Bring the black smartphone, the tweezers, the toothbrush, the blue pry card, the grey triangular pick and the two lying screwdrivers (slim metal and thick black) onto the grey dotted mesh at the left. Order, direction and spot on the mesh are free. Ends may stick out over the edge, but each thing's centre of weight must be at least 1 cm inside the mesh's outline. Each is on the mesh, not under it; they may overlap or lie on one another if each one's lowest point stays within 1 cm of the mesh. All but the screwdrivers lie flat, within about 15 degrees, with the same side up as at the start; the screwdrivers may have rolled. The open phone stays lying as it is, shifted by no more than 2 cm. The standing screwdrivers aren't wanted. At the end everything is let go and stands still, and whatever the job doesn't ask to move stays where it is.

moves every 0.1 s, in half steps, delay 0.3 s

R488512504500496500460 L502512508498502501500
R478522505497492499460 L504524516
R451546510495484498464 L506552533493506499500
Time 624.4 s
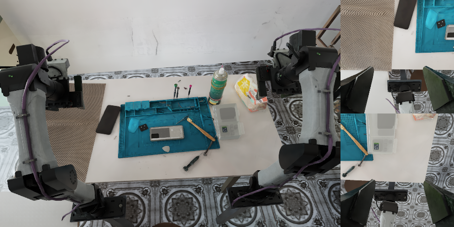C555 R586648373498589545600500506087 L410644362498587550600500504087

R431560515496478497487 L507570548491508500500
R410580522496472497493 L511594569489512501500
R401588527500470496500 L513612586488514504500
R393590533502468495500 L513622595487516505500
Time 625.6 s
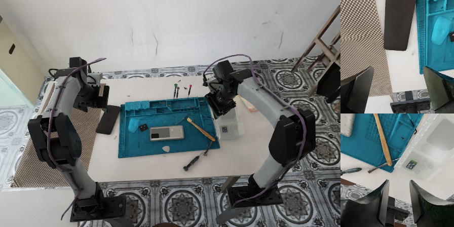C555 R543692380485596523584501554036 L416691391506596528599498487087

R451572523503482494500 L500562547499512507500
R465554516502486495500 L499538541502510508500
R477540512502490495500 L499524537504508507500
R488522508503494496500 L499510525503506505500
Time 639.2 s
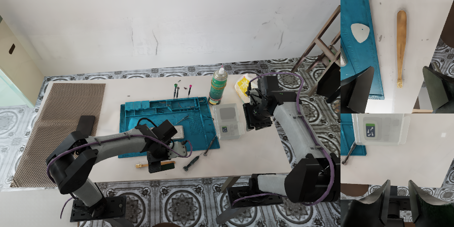C555 R579686360499594533600498509032 L482714338523597507508505400087

L503494501
L503494501
L503494501
L501494502
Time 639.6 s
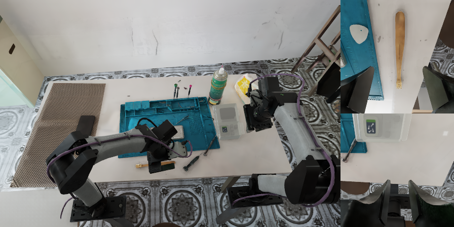C555 R579686359498595532600499509032 L482714337523597507508505400087

L502494504
L502494504
L502494504
L502496504
L502494504
L502494504
L502496504
L501496502
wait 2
L512504505500500500460
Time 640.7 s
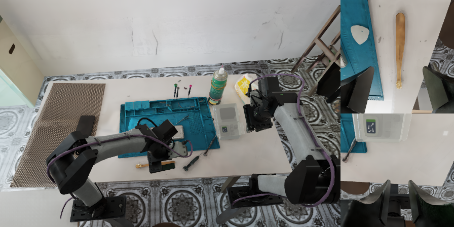C555 R579686359498595532600499509032 L483713338524597507508505400087

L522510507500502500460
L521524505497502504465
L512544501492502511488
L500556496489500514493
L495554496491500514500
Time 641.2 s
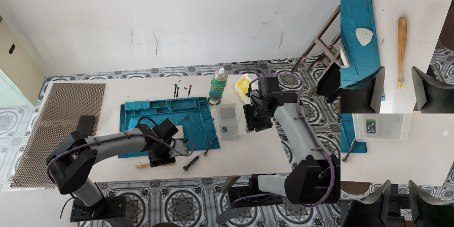C555 R579686359498595532600499509032 L485712339526596508508506401043

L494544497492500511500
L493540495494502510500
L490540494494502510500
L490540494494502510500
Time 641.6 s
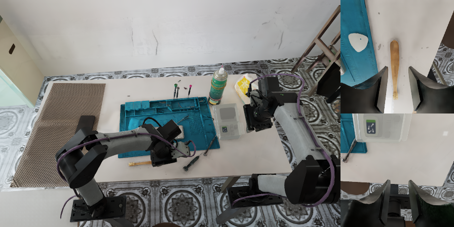C555 R579686360498594533600499509032 L485717338520598504508502400036

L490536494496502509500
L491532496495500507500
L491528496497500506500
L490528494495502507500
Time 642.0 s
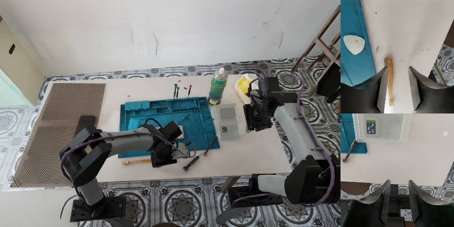C555 R579686360498594533600499509032 L484720338518598502508501400036

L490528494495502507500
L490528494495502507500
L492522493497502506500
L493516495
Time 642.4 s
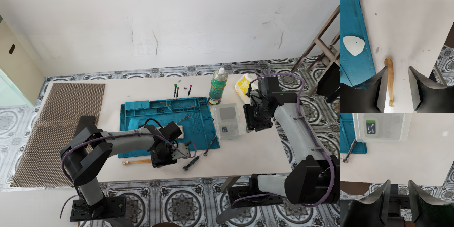C555 R579686360498594533600499509032 L484720338518598502508501400036

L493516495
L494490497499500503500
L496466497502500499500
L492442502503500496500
